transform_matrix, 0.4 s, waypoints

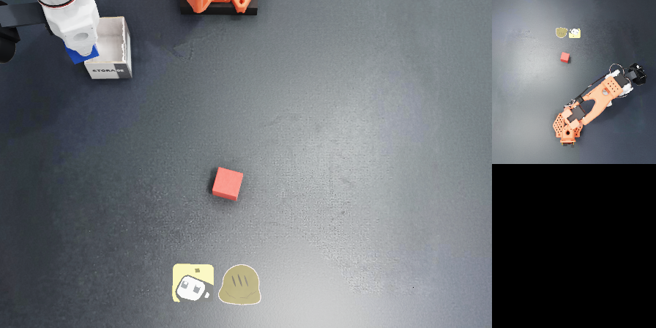R 151 105 110, 6 6 -100, -34 94 3, 28. Camera -8 382 705, -4 -22 -97, -100 0 4
matrix: -0.939 -0.338 0.065 0.151 -0.335 0.940 0.059 0.105 -0.081 0.033 -0.996 0.110; gripper: 0.028

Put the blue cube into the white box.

matrix: -0.994 -0.097 0.041 0.135 -0.096 0.995 0.039 0.086 -0.045 0.035 -0.998 0.097; gripper: 0.015
